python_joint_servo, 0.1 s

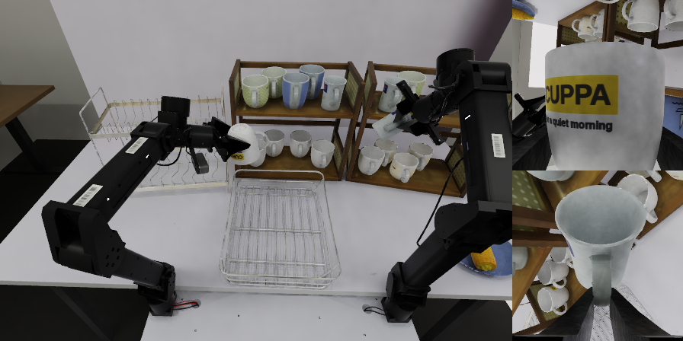R joints -7 82 115 -82 -13 52, 311 -304 334, 66 15 -73, -58 -53 -63, 13. L joints -13 69 69 -30 51 -162, 284 105 299, 37 -88 -31, 91 41 -9, 75. Camera -322 50 704, 76 2 -65, 2 -100 0
right.servo_j([-0.128, 1.427, 2.009, -1.432, -0.220, 0.914])
right.gripper.move(0.013)
left.servo_j([-0.220, 1.197, 1.206, -0.526, 0.884, -2.819])
left.gripper.move(0.075)

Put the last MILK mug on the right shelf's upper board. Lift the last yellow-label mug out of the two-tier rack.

right.servo_j([-0.274, 1.426, 2.062, -1.345, -0.191, 0.474])
right.gripper.move(0.000)
left.servo_j([-0.337, 1.235, 1.322, -0.459, 0.977, -2.822])
left.gripper.move(0.035)
